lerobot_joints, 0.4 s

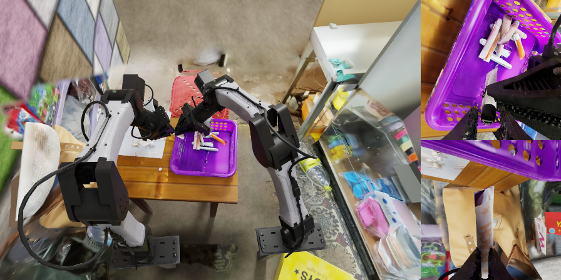R joints 26 128 107 -59 -59 102, 350 108 138, -30 81 -51, -94 -34 1, 8. L joints -4 96 81 -62 27 -29, 340 130 161, 16 -47 -87, 31 -81 49, 20. Camera -105 24 855, 50 -3 -87, -8 -100 -1
{"right_j1.pos": 26.3, "right_j2.pos": 128.4, "right_j3.pos": 107.4, "right_j4.pos": -58.8, "right_j5.pos": -59.0, "right_j6.pos": 102.1, "right_grip.pos": 8, "left_j1.pos": -4.0, "left_j2.pos": 95.6, "left_j3.pos": 80.7, "left_j4.pos": -62.2, "left_j5.pos": 26.8, "left_j6.pos": -28.5, "left_grip.pos": 21}

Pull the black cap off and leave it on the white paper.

{"right_j1.pos": 26.3, "right_j2.pos": 128.4, "right_j3.pos": 107.4, "right_j4.pos": -58.8, "right_j5.pos": -59.0, "right_j6.pos": 102.1, "right_grip.pos": 2, "left_j1.pos": -3.8, "left_j2.pos": 95.6, "left_j3.pos": 80.7, "left_j4.pos": -62.2, "left_j5.pos": 27.1, "left_j6.pos": -28.6, "left_grip.pos": 7}
